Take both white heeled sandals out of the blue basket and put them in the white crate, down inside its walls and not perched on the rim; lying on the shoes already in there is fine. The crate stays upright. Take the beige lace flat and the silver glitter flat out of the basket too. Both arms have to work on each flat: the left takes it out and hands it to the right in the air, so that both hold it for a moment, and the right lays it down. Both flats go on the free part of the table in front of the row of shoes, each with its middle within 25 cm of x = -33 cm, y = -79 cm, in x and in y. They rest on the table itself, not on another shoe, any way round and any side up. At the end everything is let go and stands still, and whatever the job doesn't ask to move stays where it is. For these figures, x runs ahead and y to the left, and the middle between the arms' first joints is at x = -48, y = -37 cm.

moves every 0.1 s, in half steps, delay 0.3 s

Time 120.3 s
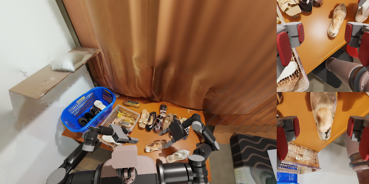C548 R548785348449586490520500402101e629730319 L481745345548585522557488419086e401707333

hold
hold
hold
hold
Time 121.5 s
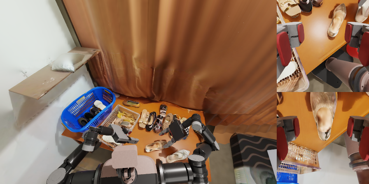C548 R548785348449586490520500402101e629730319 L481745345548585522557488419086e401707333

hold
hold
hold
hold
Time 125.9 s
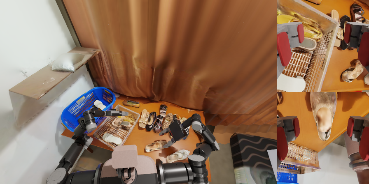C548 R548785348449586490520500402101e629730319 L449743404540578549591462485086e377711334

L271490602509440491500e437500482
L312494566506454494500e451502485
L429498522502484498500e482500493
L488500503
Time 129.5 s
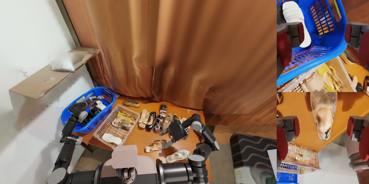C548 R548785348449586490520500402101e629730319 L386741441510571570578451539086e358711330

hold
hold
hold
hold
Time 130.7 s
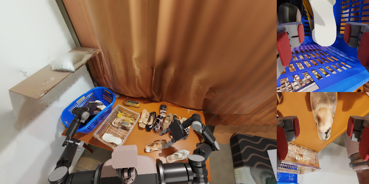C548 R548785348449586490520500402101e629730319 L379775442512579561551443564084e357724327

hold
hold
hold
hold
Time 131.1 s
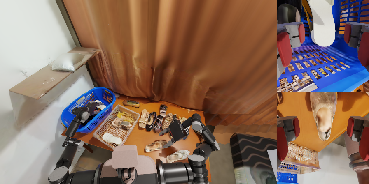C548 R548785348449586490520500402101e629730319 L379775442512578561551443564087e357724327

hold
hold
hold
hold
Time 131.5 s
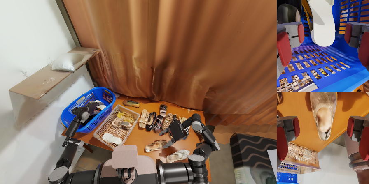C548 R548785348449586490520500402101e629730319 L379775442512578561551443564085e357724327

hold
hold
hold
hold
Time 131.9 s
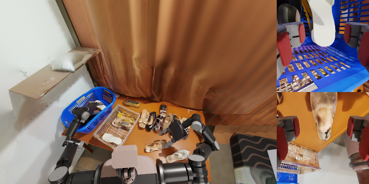C548 R548785348449586490520500402101e629730319 L379775442512578561551443564085e357724327

hold
hold
hold
hold
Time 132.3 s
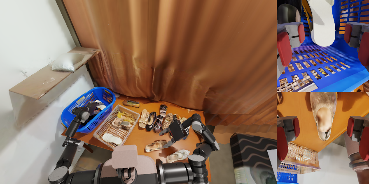C548 R548785348449586490520500402101e629730319 L379775442512578561551443564087e357724327

hold
hold
hold
hold
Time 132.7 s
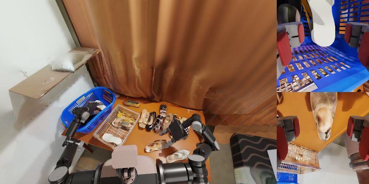C548 R548785348449586490520500402101e629730319 L379775442512578561551443564084e357724327

hold
hold
hold
hold
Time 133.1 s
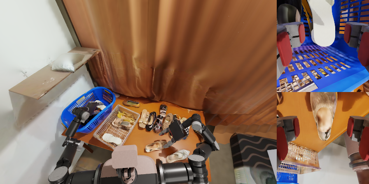C548 R548785348449586490520500402101e629730319 L379775442512578561551443564085e357724327

hold
hold
hold
hold
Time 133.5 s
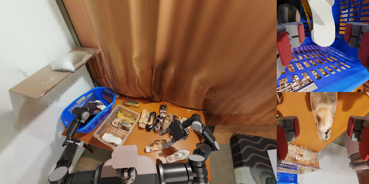C548 R548785348449586490520500402101e629730319 L379775442512578561551443564086e357724327

hold
hold
hold
hold
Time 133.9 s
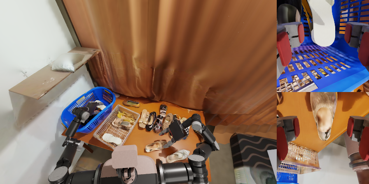C548 R548785348449586490520500402101e629730319 L379775442512578561551443564084e357724327

hold
hold
hold
hold
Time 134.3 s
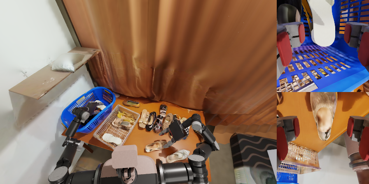C548 R548785348449586490520500402101e629730319 L379775442512578561551443564085e357724327

hold
hold
hold
hold
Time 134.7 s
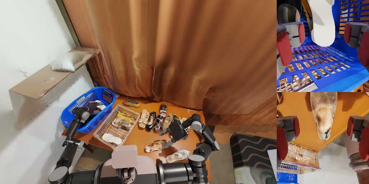C548 R548785348449586490520500402101e629730319 L379775442512578561551443564085e357724327

hold
hold
hold
hold
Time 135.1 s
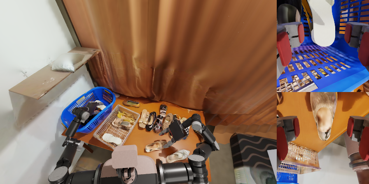C548 R548785348449586490520500402101e629730319 L379775442512578561551443564085e357724327

hold
hold
hold
hold
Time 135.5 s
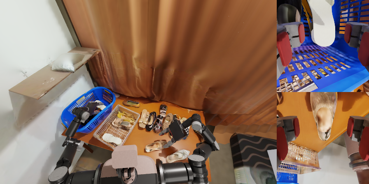C548 R548785348449586490520500402101e629730319 L379775442512578561551443564084e357724327

hold
hold
hold
hold
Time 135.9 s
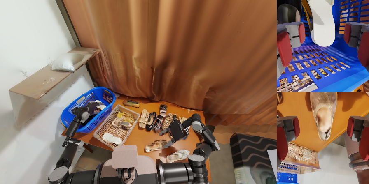C548 R548785348449586490520500402101e629730319 L379775442512578561551443564087e357724327

hold
hold
hold
hold
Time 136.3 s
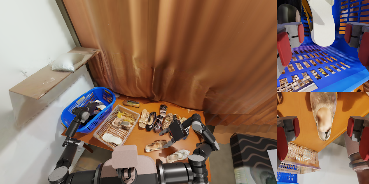C548 R548785348449586490520500402101e629730319 L379775442512578561551443564086e357724327

L501510508498498500500
L503520514
L505522516
L503518512
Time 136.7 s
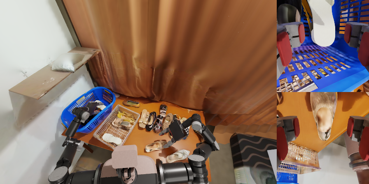C548 R548785348449586490520500402101e629730319 L379776442512579561551443564084e357724327

L503518512498500498500
L503520514
L505518514
L505516512
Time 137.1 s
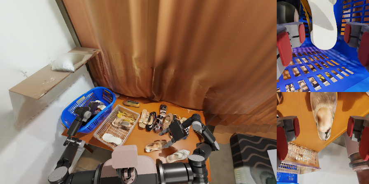C548 R548785348449586490520500402101e629730319 L379780446512579560550443565087e360723329

L503514510498498500500
L501514508
L503512508
L503512508
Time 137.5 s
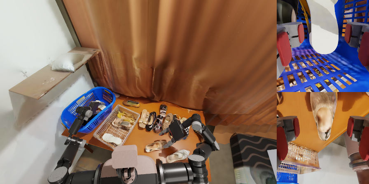C548 R548785348449586490520500402101e629730319 L380784448512579560550443566086e362722330

L501510508
L502506504
L502504504
L502506504
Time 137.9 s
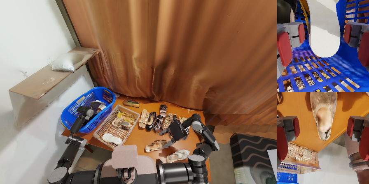C548 R548785348449586490520500402101e629730319 L381786450511580559549444566084e364720331

L502508504
L502506504
L502506504
L502504504
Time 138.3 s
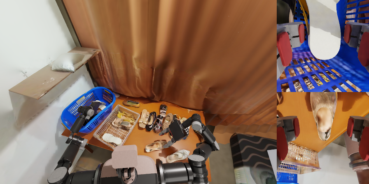C548 R548785348449586490520500402101e629730319 L381787451511580559549444566085e365720331

L500504504
L500504504
L502504502
L502504502
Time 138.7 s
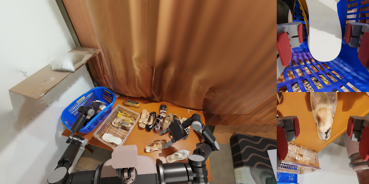C548 R548785348449586490520500402101e629730319 L381789452511580559549444566084e366719332

L502504502
L502504502
L500504504
L500504504
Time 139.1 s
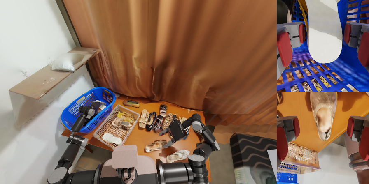C548 R548785348449586490520500402101e629730319 L381790452511580559549444566086e367718332

L502504502
L502504502
L500504502
L500502502
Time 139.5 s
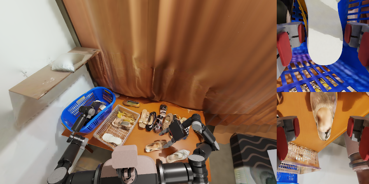C548 R548785348449586490520500402101e629730319 L381790453511580559549444566086e367717332

hold
hold
hold
hold
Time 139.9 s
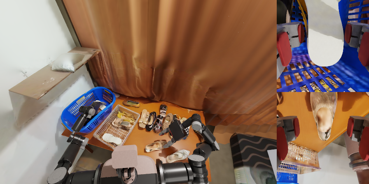C548 R548785348449586490520500402101e629730319 L381791453511580559549444566085e368717332

hold
hold
hold
hold
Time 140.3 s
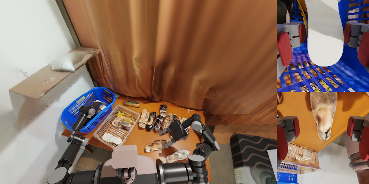C548 R548785348449586490520500402101e629730319 L381791453511580559549444566086e368717332

hold
hold
hold
hold
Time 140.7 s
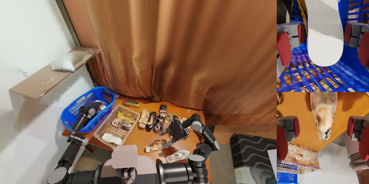C548 R548785348449586490520500402101e629730319 L381791453511580559549444566086e368717332

hold
hold
hold
hold
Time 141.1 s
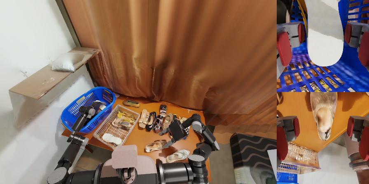C548 R548785348449586490520500402101e629730319 L381791453511580559549444566085e368717332

hold
hold
hold
hold
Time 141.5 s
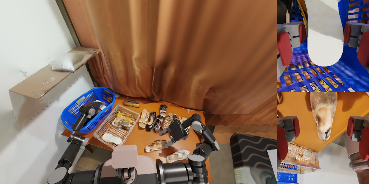C548 R548785348449586490520500402101e629730319 L381791453511580559549444566085e368717332

hold
hold
hold
hold
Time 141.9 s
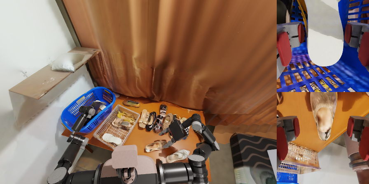C548 R548785348449586490520500402101e629730319 L381791453511580559549444566086e368717332

hold
hold
hold
hold
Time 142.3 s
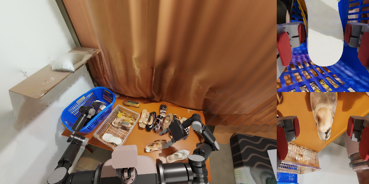C548 R548785348449586490520500402101e629730319 L381791453511580559549444566083e368717332

hold
hold
hold
hold
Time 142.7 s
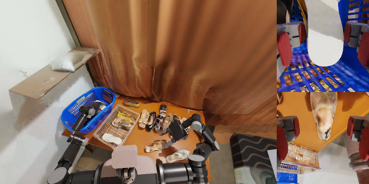C548 R548785348449586490520500402101e629730319 L381791453511580559549444566085e368717332

hold
hold
hold
hold
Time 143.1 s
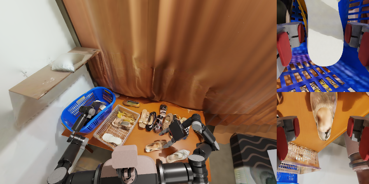C548 R548785348449586490520500402101e629730319 L381791453511580559549444566085e368717332

hold
hold
hold
hold
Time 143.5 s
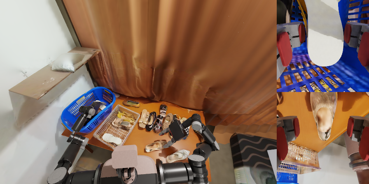C548 R548785348449586490520500402101e629730319 L381791453511580559549444566085e368717332

hold
hold
hold
hold
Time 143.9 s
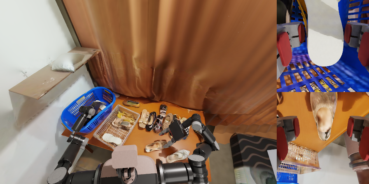C548 R548785348449586490520500402101e629730319 L381791453511580559549444566086e368717332

hold
hold
hold
hold
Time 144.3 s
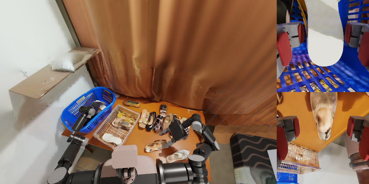C548 R548785348449586490520500402101e629730319 L381791453511580559549444566085e368717332

hold
hold
hold
hold
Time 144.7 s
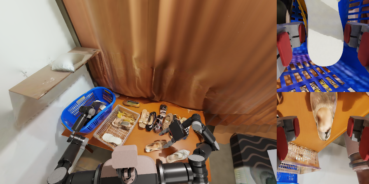C548 R548785348449586490520500402101e629730319 L381791453511580559549444566086e368717332

hold
hold
hold
L500500500500500500460
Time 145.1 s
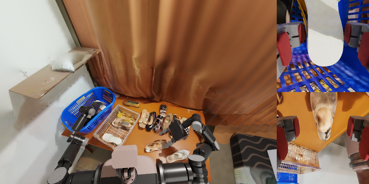C548 R548785348449586490520500402101e629730319 L381791453511580559549444566086e368717332

L502500500500500500460
L500498500500500500460
L500500500500500500463
L500500500500500500462
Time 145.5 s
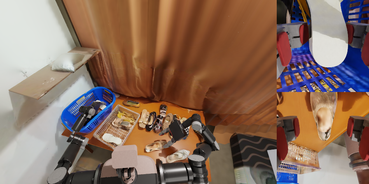C548 R548785348449586490520500402101e629730319 L381791453511580559549444566056e368717332

L500500500500500500462
L500500500500500500462
hold
hold
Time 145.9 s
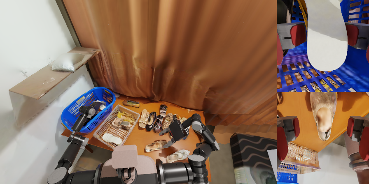C548 R548785348449586490520500402101e629730319 L381791453511580559549444567048e368716332

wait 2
L498486500
L496472498500500502490
L496450496502500506490
L496434496504498506490
L499412492507498510490
L501396486511498517490
L505392484513498521490
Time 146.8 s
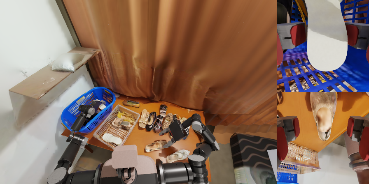C548 R548785348449586490520500402101e629730319 L381782452509580560551445566048e367715332

L509394483513496521490
L513394479513496523490
L515392477512496525490
L517392477514496525490e544482509
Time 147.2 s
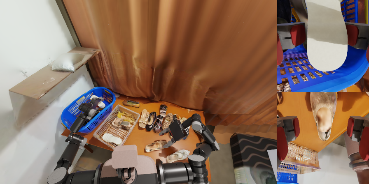C548 R548785348449586490520500402101e629730319 L381763449498576565556447564048e367715332

L519392477516496527490e552486509
L524404475514496525490
L521410477514496525490
L517428483513498519490
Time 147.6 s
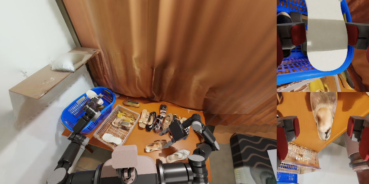C548 R548785348449586490520500402101e629730319 L383740444482567572563452561048e373710334

L515446487509498515490
L506472492503498508490e532504500
L504492498e522510499
hold
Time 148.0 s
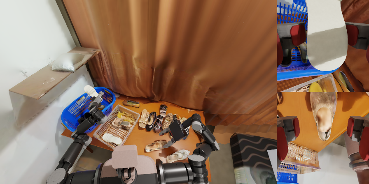C548 R548785348449586490520500402101e629730319 L387724439470557577569457559048e381706335

hold
hold
hold
hold
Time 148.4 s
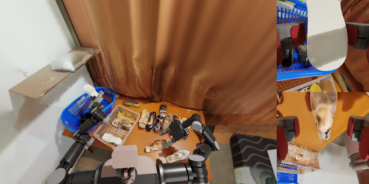C548 R548785348449586490520500402101e629730319 L388721439469555577569458559048e384706335

L512508493498500496490e500502500
L550530471493502484490e508506500
L594554440488506471490e516510499
L628570408480508463490e524514498
L642578379472508460490e532514496
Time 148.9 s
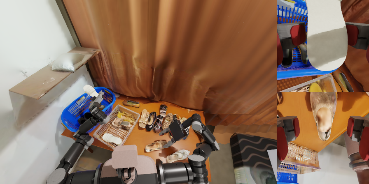C548 R548785348449586490520500402101e629730319 L390723437470557576567456560048e385707335

L643572357470510462490e534514496
L626562344470512468490e534516494
L600550344471512476490e534516494
L571536358477512485490e533512492
